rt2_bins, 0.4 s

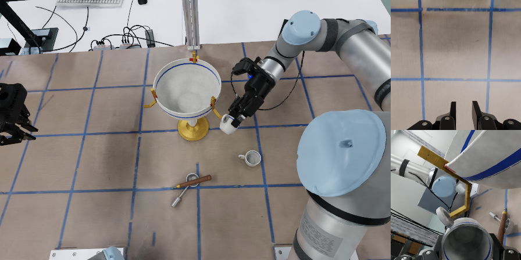R 462 -120 226, -73 64 -25, 52 27 -81, 56. L 421 431 305, 0 0 -100, -100 0 0, 22. Camera 170 -36 814, 42 4 -91, -3 -100 -5

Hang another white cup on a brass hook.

0 130 130 126 130 126 128 208 128 128 128 128 128 128 191
